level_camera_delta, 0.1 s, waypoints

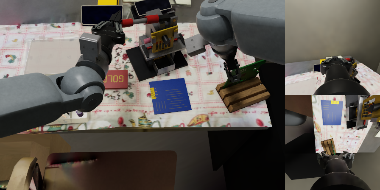R 279 725 487, 39 90 20, -14 -16 98, 94. L -67 602 592, 23 18 96, 97 0 -24, 2. Camera 876, 0 88 47, 100 0 0

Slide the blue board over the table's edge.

R479517502506516521501 L500499500499501500501
